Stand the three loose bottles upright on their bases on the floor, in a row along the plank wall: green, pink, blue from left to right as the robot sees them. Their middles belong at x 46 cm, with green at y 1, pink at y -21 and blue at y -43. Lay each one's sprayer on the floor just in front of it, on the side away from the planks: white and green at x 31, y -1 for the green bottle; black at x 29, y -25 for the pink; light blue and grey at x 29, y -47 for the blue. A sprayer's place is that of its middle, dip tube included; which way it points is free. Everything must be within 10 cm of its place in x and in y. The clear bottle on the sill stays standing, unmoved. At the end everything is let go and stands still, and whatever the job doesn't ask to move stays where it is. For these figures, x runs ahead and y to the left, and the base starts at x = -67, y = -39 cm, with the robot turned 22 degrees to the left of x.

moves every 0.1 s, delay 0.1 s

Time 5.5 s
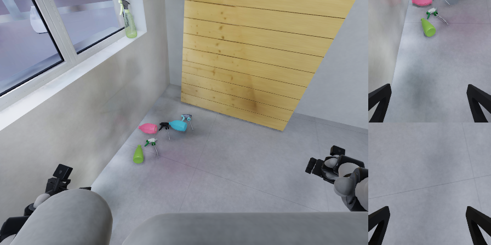C546 R652683349527587542583501445089e590586284 L401670330518567572595508469089e435598226

R516532480498504501500 L491530476498505500500
R510526486498502502500 L495525483498503500500
R509526488498502502500 L497525484499504500500
R513528486499503502500 L496525482499505500500e503526491
R515532481500504501500 L494529478498506501500e503529491
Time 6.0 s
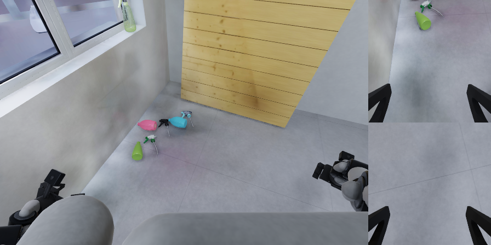C545 R656683344527589538581501441089e591584284 L396666325523568570592508462089e432594224

R511525487499502502500 L496524483498504500500
R504516493 L500518488
R508517493499502501500 L498520486499503500465
R512522487500503500500 L497522483499506501465
R512520490 L497520484498505501479
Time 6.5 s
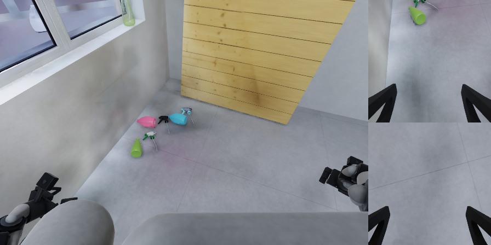C546 R663684335526590535579501438089e597584279 L398664317527568568589509455066e436595219

R510523488499503501500 L497524482498504500500e507528493
R511527486499503502500 L498525481498506500500e508531494
R514531481500503501500 L498529480498507501500
R511524487499502502500 L499523486498504500500
R510527487498503503500 L497526482498505501500
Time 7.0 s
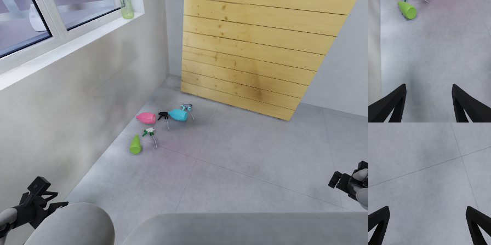C546 R667685329526591532576501435089e599585278 L396663311533570564584509447054e436596216

R508518493 L499519487498504501500e507527496
R512522489499502501500 L500523485498506501500e508530498
R512526485499502500500 L499527482498507500500
R510522490499502501500 L500523486498505500500
R509526487498502502500 L498523486498505501500
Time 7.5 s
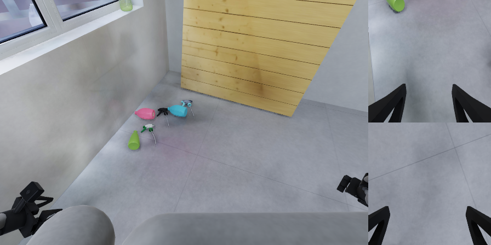C546 R670683325526592529574501433089e600583278 L393659306538571559579508439054e436595216

R507518493 L499516490499505501500e509530500
R511522490500502501500 L501525484497507500500e509533502
R511527484500503500500 L501528482497508501500
R510524487499502501500 L500520490499506501500
R510525488498502502500 L498519489499506502500
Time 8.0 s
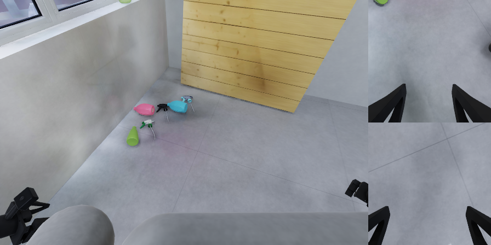C546 R676682321526593526571500430089e604583278 L396657303543574552572507431054e439596218

R512526486500503501500 L501526485497509501500e500530499
R511521491500502501500 L503525485497506500500e503531497
R509525488499502501500 L501526485497506501500
R507518493499502502500 L501518490498505501500
R510521489 L503525484496507501500
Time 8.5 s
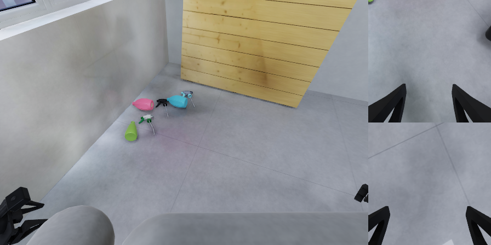C546 R674678309524594523569500427089e601580270 L391650294546576546564508423054e433593211

R509515493500502501500 L501519487498505500500
R507509498 L501515491498503500500
R506516492 L501520487497506501500
R507513493500502501500 L501516487497506501500
R511520489499503501500 L502522484497507501500
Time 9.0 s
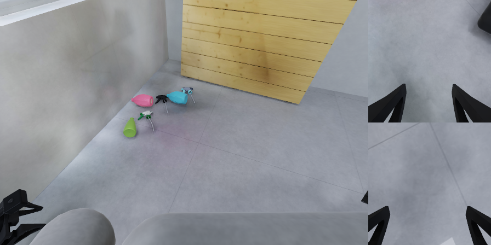C546 R678679311523595522568500427089e604582274 L393651293549577540557506418054e434595212

R511523489499503501500 L503527483496508501500
R510521490 L503526485496508501500
R509521489498501501500 L502523486497507500500
R508517493500502501500 L502520487498506501500
R507515495 L503521488497506501500e495515493
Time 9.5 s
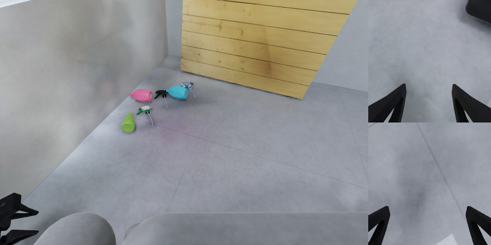C546 R686675303523596518565499424089e609579271 L397646289552579531546504411054e435592212

R505513496500501501500 L503518489497505501500e495510493
R505510496 L501513491498504500500
R505508497 L501512492498503500500
R505507498501501500500 L501512491498503500500
R505506498 L501512490498503501500
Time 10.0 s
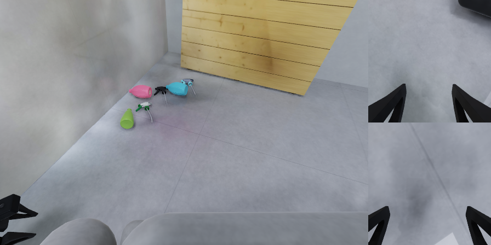C545 R686668301522596517563499423089e609572271 L397638288554580526540503408054e432583211

R505507497 L501513490498503501500
R503505499500501501500 L501510492498502500500
R503501501 L500507493
R502500503 L500505495
R502498504 L500504495
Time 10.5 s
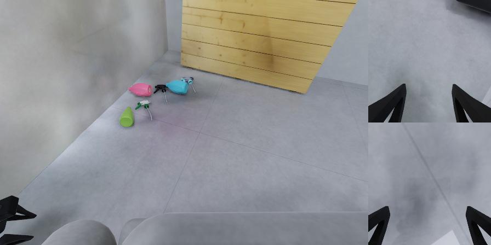C545 R686669300521596515562499422089e609574272 L396640289554581523537502407054e431586213

R502498504 L500503495
R501499503 L500503494
R501499502 L500503494
R501499503 L500503496
R502499504 L500503497
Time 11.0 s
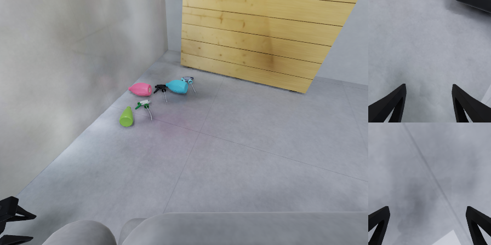C545 R686669300521597516562499421089e609574273 L396640288554581523537501407054e431585212

R502499504e501502496 L500503497
R502499503 L500503497
R502499503 L500503497
R501500504 L500502497
R501499504 L500502498
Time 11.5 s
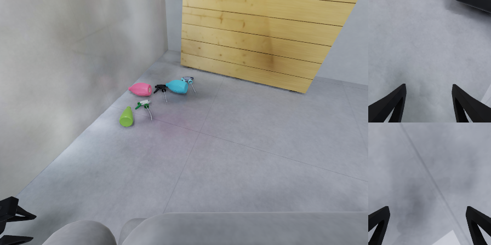C545 R687668300522596515562499421089e609573273 L396640288554581522537501407054e431585212

R501499504 L500502498
R501500503
R501500503e501502495
R501500503e501502495
R500500504
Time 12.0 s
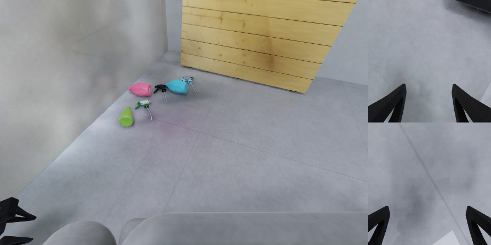C545 R688668300522596516562499421089e609573273 L397640287554581522537501407054e431585212

R499501504
R499501503e502500496
R500501502e502500496
R500500502e502500496
R500500502
R500500503e502499496
R500501503e502500496
R500501503e502500495
R500500502 B505502497
R500500503 B510503494
R501500503 B515504491
R500500504 B518505490
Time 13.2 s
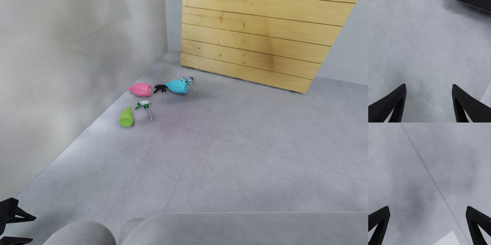C545 R687668300522596516561499421089e609573273 L397640288554581522537501407054e431585213

R501499504 B519505489
R500500504 B519505489
R501499504 B519505489
R501499504 B519506488
R500500503 B518506489
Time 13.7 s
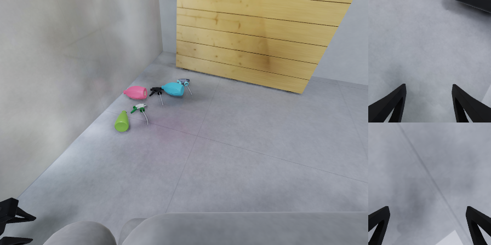C545 R686668298522596516561499421089e608573271 L396640286554581522537501407054e430585210

R500500503 B518506488
R501500503 B518506488
R501500505e500503498 B519505489
R501500504 B519505489
R500500505 B519505489
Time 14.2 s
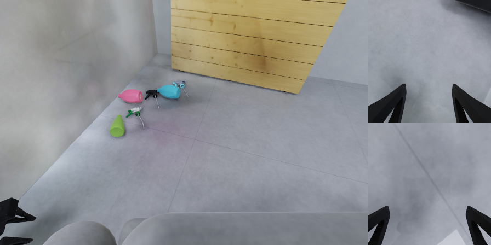C545 R689669294522596516561499421089e610574268 L398642282554581522536501407054e431586207

R499501502 B519506489
R499501502 B519506488
R500501502 B519506489
R499502501 B519506489
R500501502 B519505489
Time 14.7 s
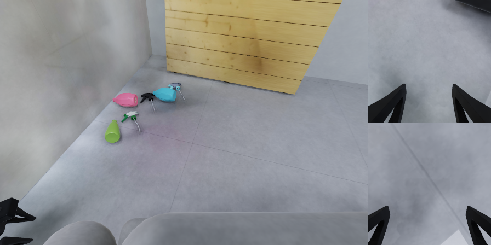C546 R689666298522596516562499421089e610572272 L398639285554581522537501407054e432584210

R500500503 B519505489
R500501502 B518505489
R500501503 B518506488
R500501503 B518506489
R500501503 B519506489
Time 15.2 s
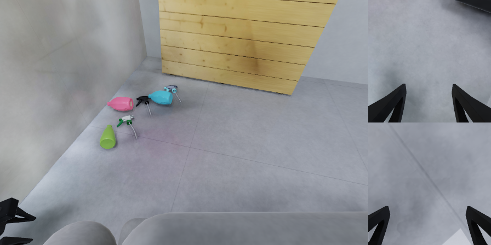C546 R685665301522596516562499421089e606571274 L394638289554581522536501407054e428583214

R500500502 B519506489
B519505489
B519505489
R500501502 B519505488
R501500504e501503497 B519506488
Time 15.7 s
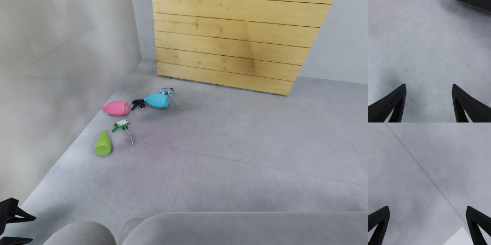C546 R688668299522596515562499421089e610573273 L397640286554581522537501407054e432585211

R501500505e501503497 B519506489
R501500505 B518506489
B518506489
B518506489
B518505489
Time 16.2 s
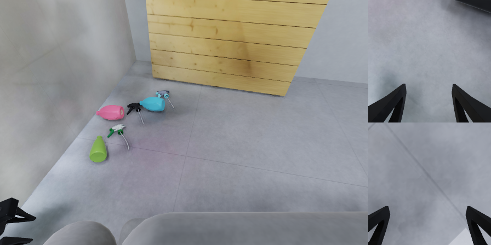C546 R689670299522596517562500422089e610576272 L398642285554581522537501407054e433587210

B519505488
B519505489
B519506488
B519506489
B519506488
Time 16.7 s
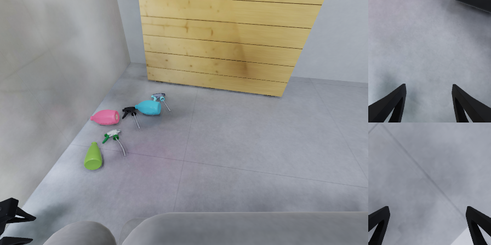C545 R689669307521596517563500422089e611575279 L399641291554581522537501407054e434586216

B519506488
B519506489
B518506489
B518505489
B518505489
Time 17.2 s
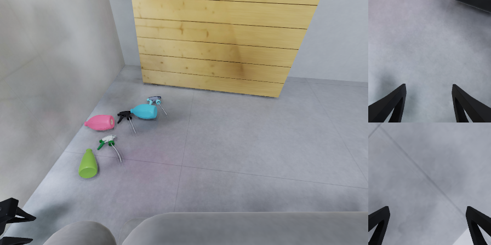C545 R683667298522596517561500421089e604572270 L393639286554581521536501407054e426584211

B518505489
B519505489
B519505489
B519505489
B519505489
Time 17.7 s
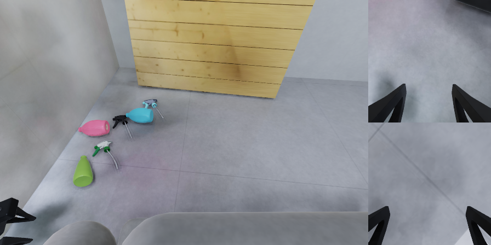C546 R687669299522596517562500421089e608575271 L396642287554581521536501407054e430586211

B519505488
B519505488
B519505489
B519505489
B519505489
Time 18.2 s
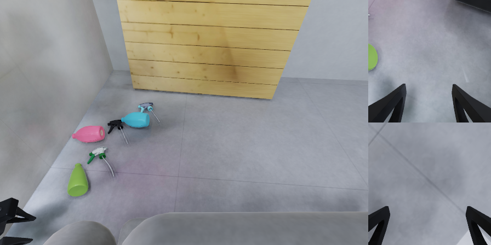C546 R693668300521596517563500422089e615574271 L403641283554581522538501407054e438586208

B519505489
B519504489
B519504489
B519504489
B519504489
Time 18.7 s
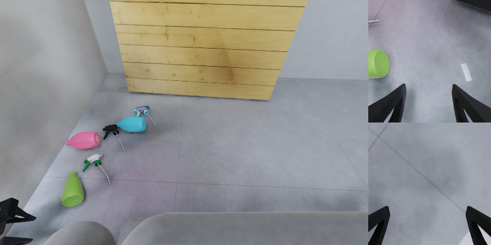C546 R688667305522596517562500422089e610573276 L398639289554581522537501407054e432584215

B519504488
B519504488
B519504488
B519504489
B519504489
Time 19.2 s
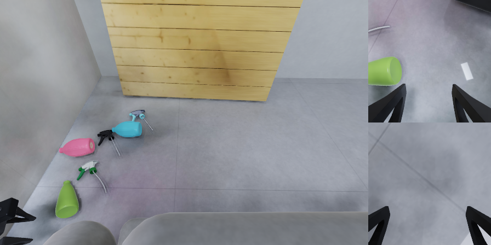C546 R687670303522596517562500422089e609576275 L397642289554581522537501407054e431587213

B519504489
B519504489
B519504489
B519504489
B519504489
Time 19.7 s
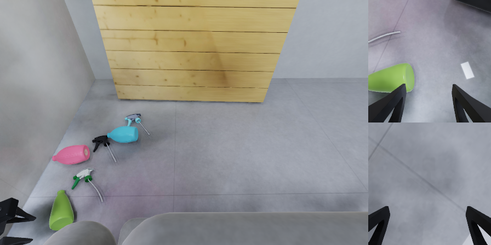C545 R690666302521596517563500422089e612572273 L400638284554581522538501407054e435583210

B519504488
B519504488
B519504488
B519504489
B519505489
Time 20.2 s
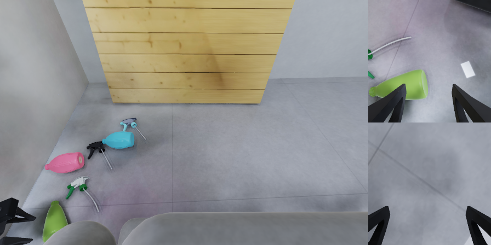C546 R686668299522596517562500422089e607574271 L395641285554581522537501407054e430585210

B519505489
B519505489
B519504489
B519504489
B519504489
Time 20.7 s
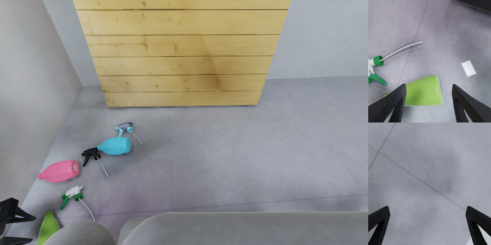C546 R688668303522596517562500422089e610573275 L398640289554581522536501407054e432585214

B519504489
B519504488
B519504489
B519504489
B519504489
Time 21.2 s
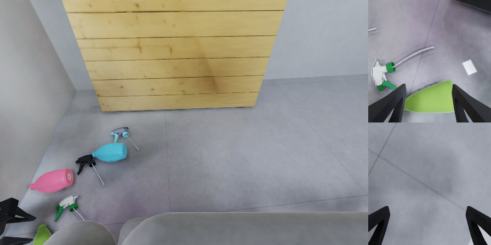C545 R688667302521596517563500423089e610573273 L398639284554581523538501407054e433584209

B519504489
B519504489
B519505488
B519505488
B519505488
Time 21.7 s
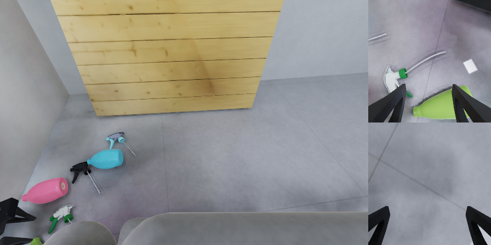C546 R686669301522596517563500422089e608575272 L396642285554581522537501407054e431587210

B519504489
B519504489
B519504489
B519504489
B519504489
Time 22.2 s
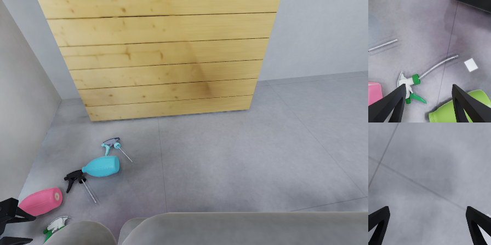C546 R687666302522596517562500422089e608572273 L396639287554581522537501407054e431584212

B520504489
B520504489
B520505489
B519505489
B519505488
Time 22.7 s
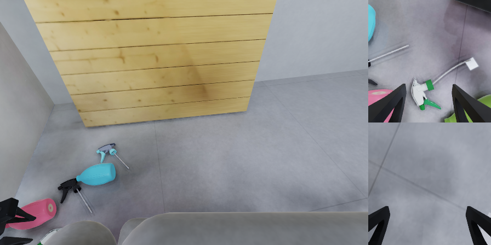C545 R686663304522596517561500421089e607569276 L395636293554581521536501407054e429581217

B519504488
B519504488
B519504489
B519504489
B519505489
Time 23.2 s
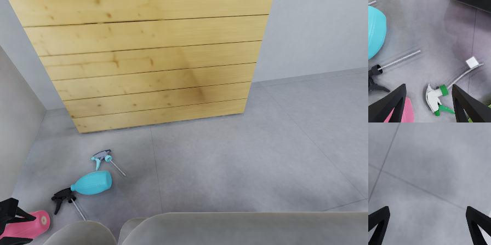C546 R685666304522596517563500422089e607572275 L395638288554581522537501407054e430583213

B519505489
B519505489
B519504489
B519504489
B519504488
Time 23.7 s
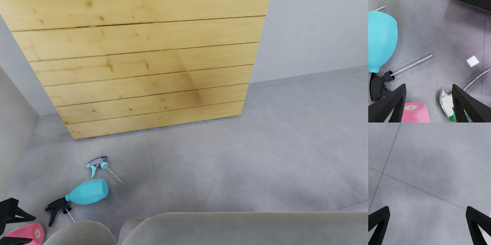C546 R689667301521596517563500422089e611573272 L399639284554581522538501407054e433584209

B519504488
B519505488
B519505489
B519505489
B520505489
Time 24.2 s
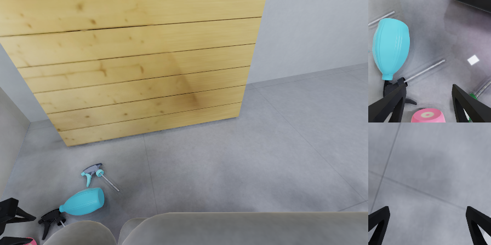C546 R687668302522596517563500422089e609574273 L397641286554581522537501407054e431586211

B520504489
B520504489
B519504489
B519504488
B519505489
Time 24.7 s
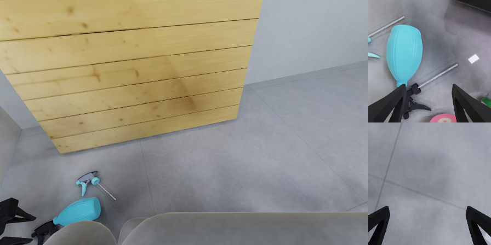C546 R688670298522596517562500422089e610575269 L398642283554581522537501407054e432587208

B519505489
B519505489
B519505489
B519504488
B519504488
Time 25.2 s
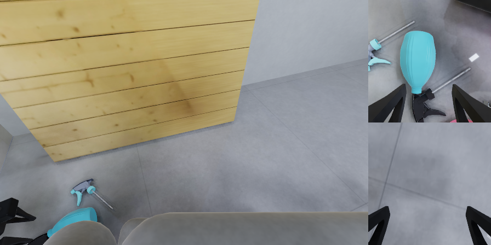C546 R688667296522596517561500421089e610573269 L398639285554581521536501407054e431584210

B519504489
B519505489
B514504492
B510502496
B505501498
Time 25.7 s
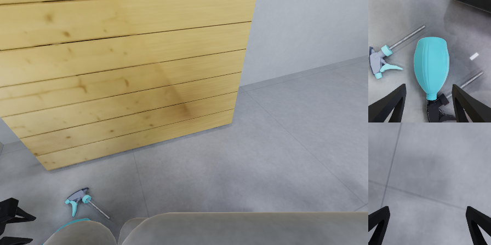C545 R688669304522596517562500422089e610575276 L398642289554581522537501407054e433587214

hold
hold
hold
L494514497500500500534
L488528493501499500534
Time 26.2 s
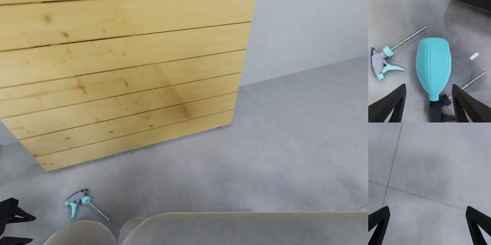C546 R685671299522596517562500422089e607577270 L395644284554581522536501407060e429588209

Re500494507 L487533492501498500522
Re500494507 L490518498
Re500494507 L492513501
Re500494507 L493514501e490497509
Re500494507 L494516499e490496509
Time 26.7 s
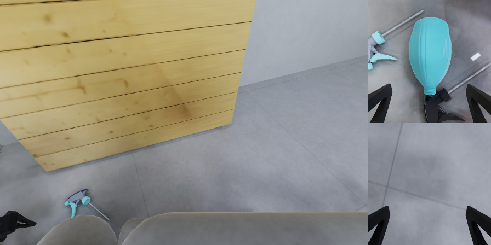C546 R685671299522596517562500422089e607577270 L391655280554581523538501408087e427589213

Re500494507 L495513498499501501500
Re500494507 L496510499
Re500494507 L497508502
Re500494507 L496506503
Re500494507 L497506502
